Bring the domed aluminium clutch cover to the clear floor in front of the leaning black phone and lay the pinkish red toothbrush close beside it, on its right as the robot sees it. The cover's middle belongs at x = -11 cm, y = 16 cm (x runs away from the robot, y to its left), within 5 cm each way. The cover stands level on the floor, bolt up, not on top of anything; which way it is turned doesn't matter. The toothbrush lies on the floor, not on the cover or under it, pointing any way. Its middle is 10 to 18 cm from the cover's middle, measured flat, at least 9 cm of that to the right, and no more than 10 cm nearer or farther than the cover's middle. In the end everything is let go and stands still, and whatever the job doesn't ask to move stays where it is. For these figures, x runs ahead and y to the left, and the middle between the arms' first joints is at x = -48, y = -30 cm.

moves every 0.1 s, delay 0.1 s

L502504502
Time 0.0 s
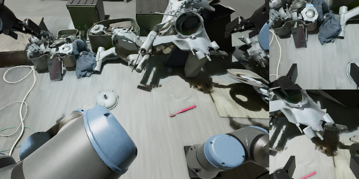C555 R601584373501585552600500498088 L396589374498588547600502501087

L508514507497500498500
L517530513494501495500
L528546519491501493500
L539560520489501492500
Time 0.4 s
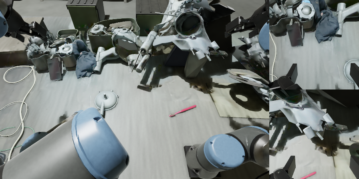C555 R601584373501585552600500498088 L400596377502590543600498500087

L551571519486501493500
L561580514484501495500
L570584506484501497500
L574585495484501500500
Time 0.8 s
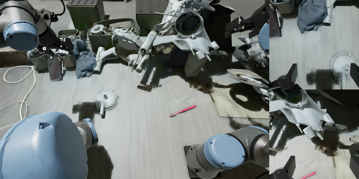C555 R601584373501585552600500498088 L420622382509596526600490500087

L573582484485501502500
L568577476486501505500
L560568470489501505500
L548555470491501506500
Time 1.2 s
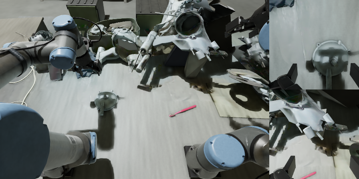C555 R601584373501585552600500498088 L446652375506600507600494500087

L535541473494501505500
L521525483496501504500
L509511492
L502503499
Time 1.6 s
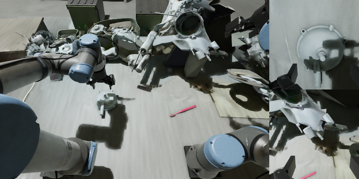C555 R601584373501585552600500498088 L457666366500600500600500499087

hold
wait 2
L500509501
L501530501
L501548499
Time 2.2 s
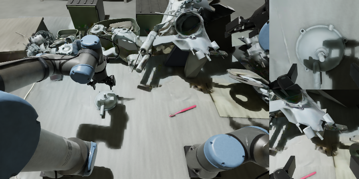C555 R601584373501585552600500498088 L458668367500600500600500499087

L501544497
L501523497
L501505499
hold
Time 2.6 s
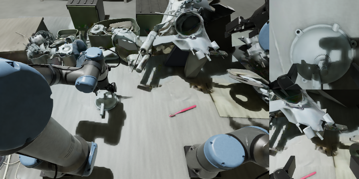C555 R601584373501585552600500498088 L458681366500600500600500499087

hold
hold
L500499500500500500460
L500499500500500500460
L500499500500500500460
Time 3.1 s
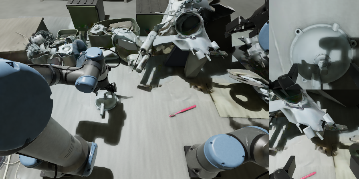C555 R601584373501585552600500498088 L458681366500600500600500499077

L500500501500500500460
L500500501500500500460
L500500500500500500460
L500500500500500500471
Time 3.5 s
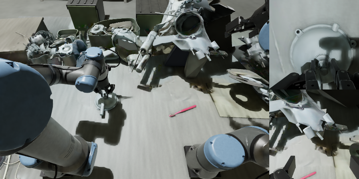C555 R601584373501585552600500498088 L458681366500600500600500499021

L500500500500500500486
L500500500500500500486
L500500500500500500486
L500492500
L500484500
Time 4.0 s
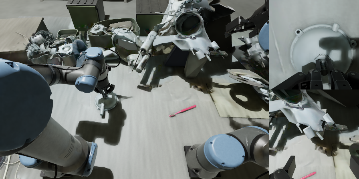C555 R601584373501585552600500498088 L458681366500600499600500499013

L481473501
L462468502
L467477503
L487490502
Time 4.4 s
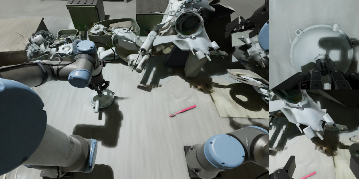C555 R601584373501585552600500498088 L450672366500600499600500499013

hold
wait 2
L493500503
L475501510
L450502518
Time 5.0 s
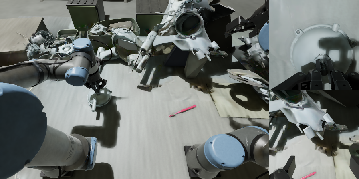C555 R601584373501585552600500498088 L447671367500600500600500499013

L427504521
L410505519
L401506511
L401505502
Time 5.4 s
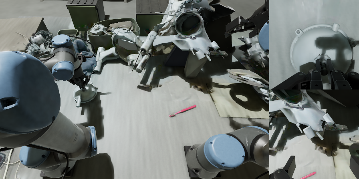C555 R601584373501585552600500498088 L421672374500600500600500499013

L410505494
L427504491
L454503492
L480501496
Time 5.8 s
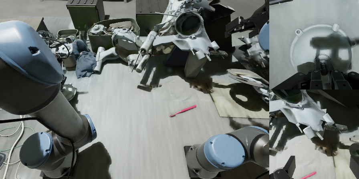C555 R601584373501585552600500498088 L390674374500600500600500499013

L495500499
L500500500
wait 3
L500508500
L500521500
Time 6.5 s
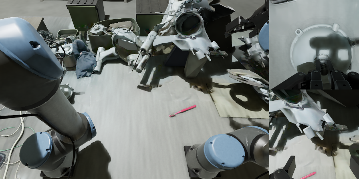C555 R601584373501585552600500498088 L387674373500600500600500499013

L500527499
L501518499
L500506499
hold
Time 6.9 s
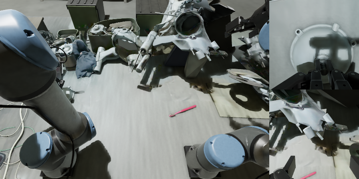C555 R601584373501585552600500498088 L387681373500600500600500499013

hold
hold
L500499500500500500540
L500499500500500500540
L500498500500500500540
